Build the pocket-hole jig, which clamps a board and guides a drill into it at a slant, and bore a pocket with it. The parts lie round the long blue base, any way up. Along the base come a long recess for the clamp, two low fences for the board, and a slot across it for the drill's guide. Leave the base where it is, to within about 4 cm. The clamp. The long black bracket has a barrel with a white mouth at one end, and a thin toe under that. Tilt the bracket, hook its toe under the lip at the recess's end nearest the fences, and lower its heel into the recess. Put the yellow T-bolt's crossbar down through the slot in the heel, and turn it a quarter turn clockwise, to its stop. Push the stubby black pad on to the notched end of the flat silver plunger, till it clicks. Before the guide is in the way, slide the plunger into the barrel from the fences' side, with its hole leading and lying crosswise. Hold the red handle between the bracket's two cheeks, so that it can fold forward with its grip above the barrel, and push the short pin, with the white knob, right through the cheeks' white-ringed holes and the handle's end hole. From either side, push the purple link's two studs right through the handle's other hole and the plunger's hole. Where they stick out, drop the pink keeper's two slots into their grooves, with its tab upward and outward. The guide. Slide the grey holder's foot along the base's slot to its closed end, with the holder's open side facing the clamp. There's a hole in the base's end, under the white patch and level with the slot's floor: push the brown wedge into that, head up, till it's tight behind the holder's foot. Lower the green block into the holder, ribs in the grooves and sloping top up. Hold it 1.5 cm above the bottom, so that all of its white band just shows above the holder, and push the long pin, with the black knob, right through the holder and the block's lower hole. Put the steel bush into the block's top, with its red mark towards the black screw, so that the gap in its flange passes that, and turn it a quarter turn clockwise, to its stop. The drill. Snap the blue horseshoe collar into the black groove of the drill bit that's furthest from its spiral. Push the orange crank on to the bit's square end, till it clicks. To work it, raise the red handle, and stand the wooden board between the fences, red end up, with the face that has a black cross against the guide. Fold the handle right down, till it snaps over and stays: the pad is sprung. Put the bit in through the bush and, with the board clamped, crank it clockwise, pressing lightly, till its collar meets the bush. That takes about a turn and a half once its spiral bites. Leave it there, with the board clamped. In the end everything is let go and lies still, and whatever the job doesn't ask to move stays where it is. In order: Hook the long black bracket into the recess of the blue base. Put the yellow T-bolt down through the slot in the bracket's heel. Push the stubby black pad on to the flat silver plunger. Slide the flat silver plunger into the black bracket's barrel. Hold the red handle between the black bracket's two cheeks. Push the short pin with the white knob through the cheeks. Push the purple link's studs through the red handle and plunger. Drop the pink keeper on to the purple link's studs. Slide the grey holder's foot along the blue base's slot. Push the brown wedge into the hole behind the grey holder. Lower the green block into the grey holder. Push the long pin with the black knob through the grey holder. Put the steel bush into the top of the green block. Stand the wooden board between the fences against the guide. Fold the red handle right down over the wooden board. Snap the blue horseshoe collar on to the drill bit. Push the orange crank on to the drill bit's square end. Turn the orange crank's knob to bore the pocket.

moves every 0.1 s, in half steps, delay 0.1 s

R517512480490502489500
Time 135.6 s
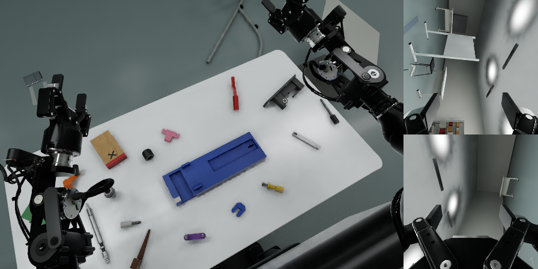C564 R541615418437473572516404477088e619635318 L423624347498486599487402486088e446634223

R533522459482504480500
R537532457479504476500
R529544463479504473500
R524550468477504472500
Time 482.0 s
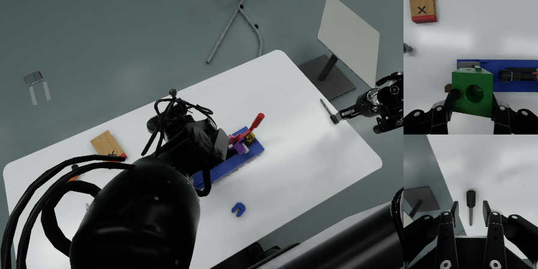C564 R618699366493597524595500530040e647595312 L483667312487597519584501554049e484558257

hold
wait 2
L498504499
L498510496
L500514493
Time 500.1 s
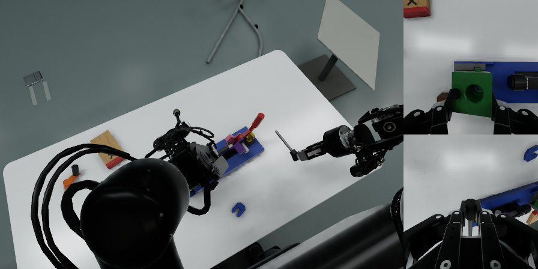C564 R567688324451587505578541547018e646594313 L483683311484596525584500554049e481568264

R452498455493496512490
R443500443492494514490
R463500464495496509490
R465500461492496509490
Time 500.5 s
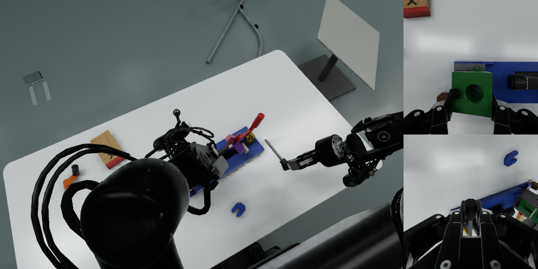C564 R558688317444583501573549547018e643597316 L483683311484596525584500554049e481568264

R452498455492496514490
R443498443491496515490
R462500461495496509490
R464500462492496509490
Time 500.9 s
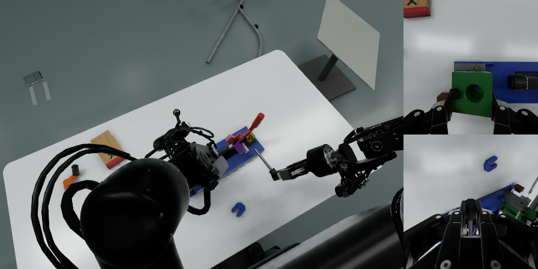C564 R549687309438578496568557546018e639601319 L483683311484596525584500554049e481568264

R451498457492498514490
R443498447491498515490
R462500461492498509490e487538506
R461498463492498509490e487542502
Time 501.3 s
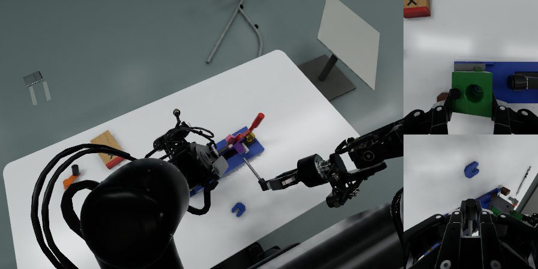C564 R540687301431572492563564543018e634607321 L483683311484596525584500554049e481568264

R450498459490498513490
R442498449488498516490
R462500466494498510490
R459500467494498510490
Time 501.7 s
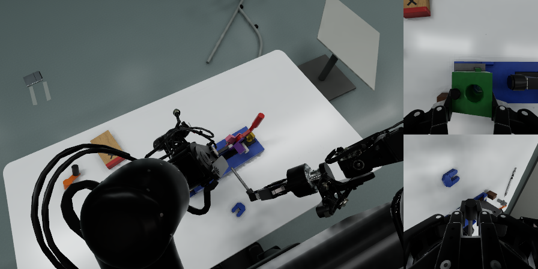C564 R531686294426566488557572540018e630616322 L483683311484596525584500554049e481568264

R447500464489500514490
R437498453487500518490e467562492
R460500469491500511490e483546490
R458502473491500511490
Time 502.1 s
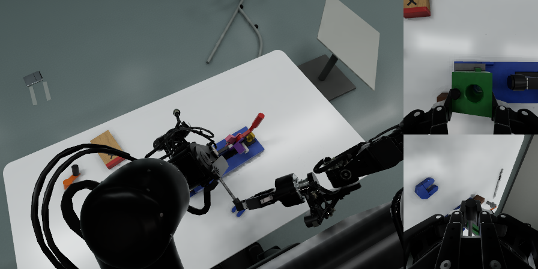C564 R521686287420558484550579535018e624624322 L483683311484596525584500554049e481568264

R442504473489500514490
R436502467487500518490
R456502476490502513490
R464508486493502508490
